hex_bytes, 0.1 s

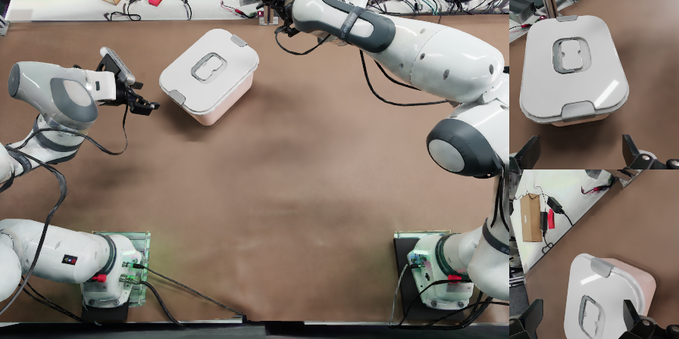R 22 745 734, -62 71 33, 62 71 -34, 85. L -331 790 496, 48 79 38, 64 -1 -77, 84. Camera 1051, -2 95 32, 100 2 0

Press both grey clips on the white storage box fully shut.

8008008008008008000007FE8077F9800800800000
